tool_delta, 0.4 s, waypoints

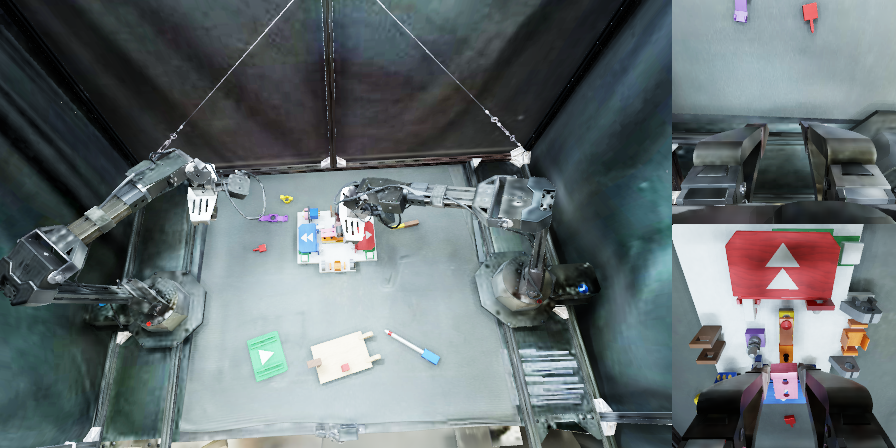R -12 956 443, -27 96 -1, 4 0 -100, 24. L -331 865 454, 0 100 -1, 7 -1 -100, 25. Camera 1036, -2 90 43, 100 2 0

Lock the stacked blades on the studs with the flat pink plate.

R504504507499503500476 L500500500500500500501
